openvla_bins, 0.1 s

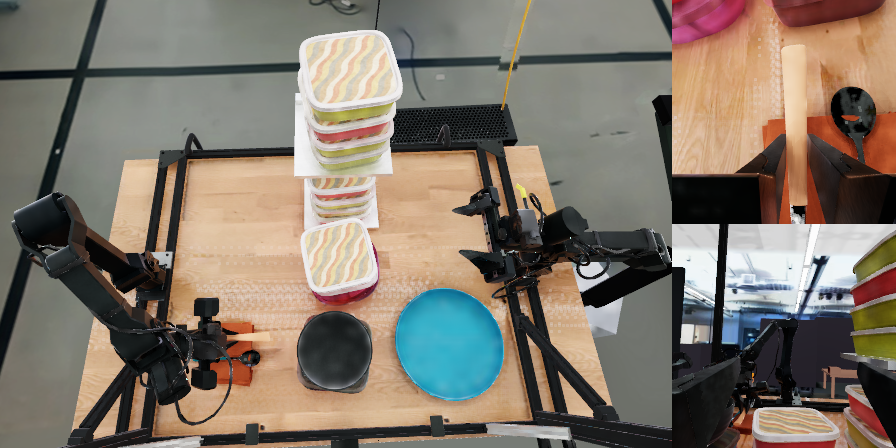R 239 13 730, -94 -10 -34, -4 -93 38, 80. L -236 260 873, 62 11 77, 2 99 -16, 14. Camera 968, 0 -38 -92

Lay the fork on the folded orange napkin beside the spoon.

128 128 128 128 128 128 255 127 129 131 128 128 128 0
